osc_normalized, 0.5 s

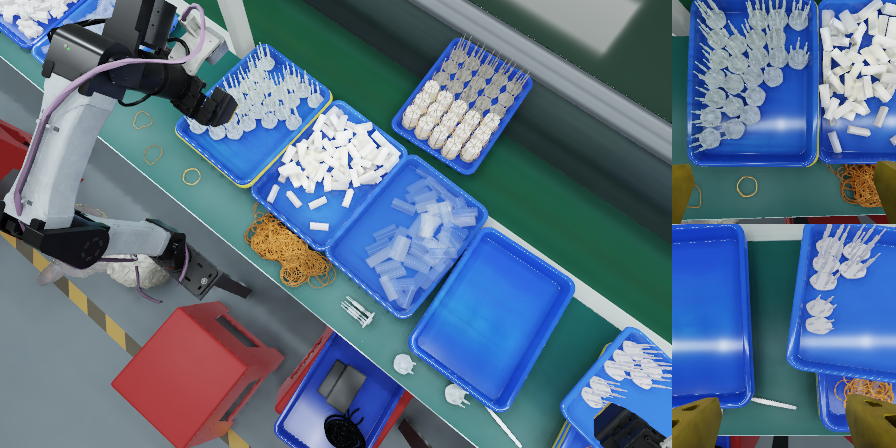R 258 -421 293, 45 1 -89, 2 -100 0, 63. L 277 440 313, 48 -2 -88, -1 -100 1, 94. Camera 92 3 947, 21 16 -96, 62 -78 0

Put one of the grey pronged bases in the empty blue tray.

[-0.179, 0.339, -0.235, -0.001, -0.014, -0.028, -0.32, 0.000, 0.000, 0.000, 0.000, 0.000, 0.000, -1.00]
